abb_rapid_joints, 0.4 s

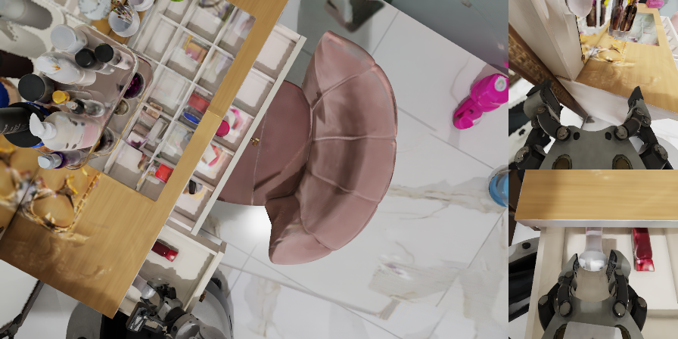R joints -31 -41 -39 -95 -34 17 -21, 248 -95 74, 40 71 -58, 87 -49 0, 52. L joints 138 -82 -91 -114 87 -5 18, 258 246 221, 96 -15 -26, -15 -99 -1, 121. Camera 722 -395 1312, -11 1 -99, 0 -100 -1
T_ROB_R: MoveAbsJ [-30.6,-41.3,-39.2,-95.3,-34.3,16.9,-21.0], vmax, fine, tool0;
T_ROB_R: g_MoveTo 52.4;
T_ROB_L: MoveAbsJ [137.6,-81.7,-90.6,-114.0,86.5,-5.1,18.4], vmax, fine, tool0;
T_ROB_L: g_MoveTo 120.6;

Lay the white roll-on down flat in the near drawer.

T_ROB_R: MoveAbsJ [-31.6,-43.9,-38.2,-93.1,-33.2,16.9,-20.8], vmax, fine, tool0;
T_ROB_R: g_MoveTo 10.9;
